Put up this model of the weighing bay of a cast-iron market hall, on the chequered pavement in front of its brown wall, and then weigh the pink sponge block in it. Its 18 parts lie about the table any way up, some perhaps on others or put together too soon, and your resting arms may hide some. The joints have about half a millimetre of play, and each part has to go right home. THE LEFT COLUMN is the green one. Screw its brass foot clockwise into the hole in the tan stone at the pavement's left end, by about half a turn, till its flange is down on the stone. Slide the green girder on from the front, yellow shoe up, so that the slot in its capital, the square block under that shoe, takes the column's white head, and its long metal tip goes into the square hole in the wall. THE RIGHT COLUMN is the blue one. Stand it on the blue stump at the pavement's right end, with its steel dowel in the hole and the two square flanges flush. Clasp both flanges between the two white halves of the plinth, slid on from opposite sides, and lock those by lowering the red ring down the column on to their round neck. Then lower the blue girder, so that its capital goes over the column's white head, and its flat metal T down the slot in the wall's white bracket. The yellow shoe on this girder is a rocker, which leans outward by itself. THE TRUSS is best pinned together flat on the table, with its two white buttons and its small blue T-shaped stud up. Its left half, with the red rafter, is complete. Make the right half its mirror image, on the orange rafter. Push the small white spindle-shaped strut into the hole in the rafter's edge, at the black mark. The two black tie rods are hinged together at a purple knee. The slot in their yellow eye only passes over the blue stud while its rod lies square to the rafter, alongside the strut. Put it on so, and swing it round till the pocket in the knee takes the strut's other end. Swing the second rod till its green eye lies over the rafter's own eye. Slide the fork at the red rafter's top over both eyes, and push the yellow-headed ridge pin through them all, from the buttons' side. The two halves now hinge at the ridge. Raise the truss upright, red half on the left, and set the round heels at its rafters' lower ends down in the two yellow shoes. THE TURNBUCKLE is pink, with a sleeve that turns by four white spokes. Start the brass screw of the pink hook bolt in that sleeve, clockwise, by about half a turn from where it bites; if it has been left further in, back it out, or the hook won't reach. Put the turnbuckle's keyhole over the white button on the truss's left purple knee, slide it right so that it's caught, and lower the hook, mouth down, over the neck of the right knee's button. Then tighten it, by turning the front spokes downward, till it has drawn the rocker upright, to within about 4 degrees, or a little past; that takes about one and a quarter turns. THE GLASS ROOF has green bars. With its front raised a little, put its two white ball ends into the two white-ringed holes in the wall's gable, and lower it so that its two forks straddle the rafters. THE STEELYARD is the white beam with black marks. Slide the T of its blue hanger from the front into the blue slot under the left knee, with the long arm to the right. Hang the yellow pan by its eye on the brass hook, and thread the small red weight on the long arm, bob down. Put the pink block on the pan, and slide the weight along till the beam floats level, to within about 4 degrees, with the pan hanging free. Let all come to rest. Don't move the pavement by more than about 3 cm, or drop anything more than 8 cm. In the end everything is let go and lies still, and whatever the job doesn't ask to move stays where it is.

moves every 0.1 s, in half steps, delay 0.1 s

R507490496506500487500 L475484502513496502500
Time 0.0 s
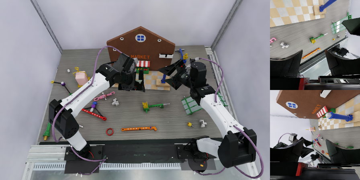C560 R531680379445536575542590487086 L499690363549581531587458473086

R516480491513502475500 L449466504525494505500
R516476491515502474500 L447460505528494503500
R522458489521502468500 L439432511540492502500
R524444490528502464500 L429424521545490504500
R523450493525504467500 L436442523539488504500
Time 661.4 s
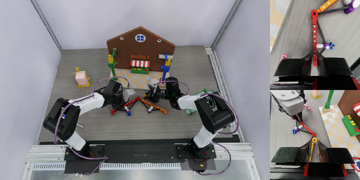C560 R508724371411534530532500595019 L475736360548584525546500411012

R492484502503496503490
R492484502503496503490
R492486501
R494488500
R493490498
R495492497
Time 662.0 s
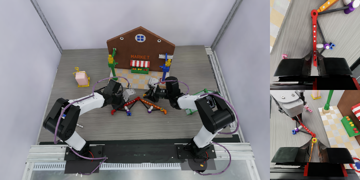C560 R508723372411534530532500595019 L475736360548584525546500411012

R495492497
R495492497
R495492497
R495492497
R489492499
R484496501
R478498503501500502490
R478504503
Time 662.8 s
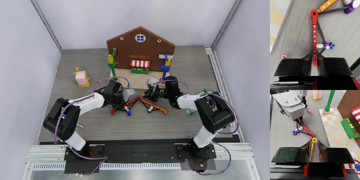C560 R506722371410532529530499595019 L475736360548584525546500411012

R479508507499502503490
R482506514
R483504518499506503490
R483502518501508502490
R490502516500508500490
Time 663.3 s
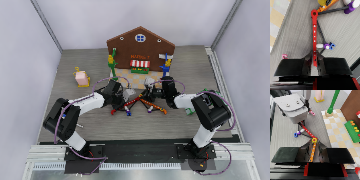C560 R502723371409531526527501596019 L475736360548584525546500411012

R492506515500508500490
R495508516500508500490
R493510517502508499490
R492510515501508497490
R492508515502508499490
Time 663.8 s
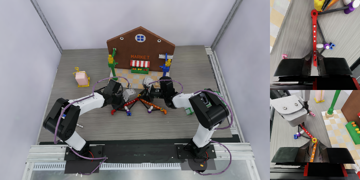C560 R500723371409531526528502596019 L475736360548584525546500411012

R495508516502508499490
R499508515502508499490
R500506515502508499490
R500502515502508499490
R502502514502506499490
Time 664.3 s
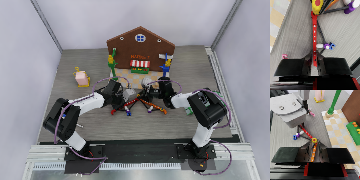C560 R498724372409531526528502596019 L475736360548584525546500411012

R502502514502506499490
R502504512502506499490
R504506511501506497490
R504506511501506497490
R504506511501506497490
R503506510501506497490
R503506510499506498490
R503506510499506498490
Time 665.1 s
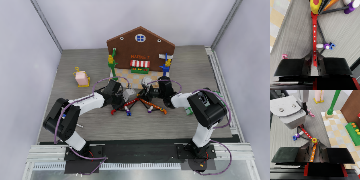C560 R498724372409531527529501596019 L475736360548584525546500411012

R502506508
R502506508
R504506507
R504506505
R504506505
R504506505
R504506505
R504506505
R502506506
R501504504
hold
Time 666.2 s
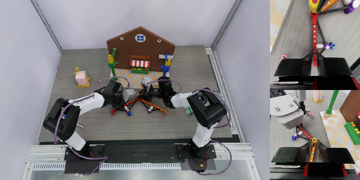C560 R499724373410532529530501595019 L475736360548584525546500411012

hold
hold
R500502500
R500506500
R500506500
R500504500
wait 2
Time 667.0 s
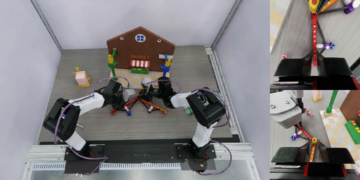C560 R499725373410532529531501595019 L475736360548584525546500411012

R500502500
hold
R500506500
R501506497
R501506497
R501504497
R501504497
